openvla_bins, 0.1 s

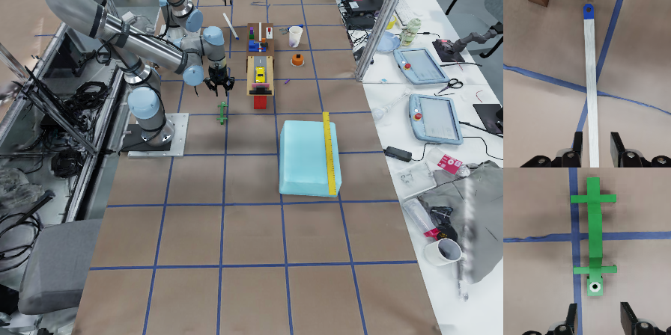R -146 -361 1267, 1 49 87, -100 2 0, 43. L -141 -985 1550, 1 49 87, -95 27 -14, 29. Camera 997, -1 -49 -87

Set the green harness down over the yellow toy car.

128 128 128 128 128 128 124 126 125 134 128 128 127 86
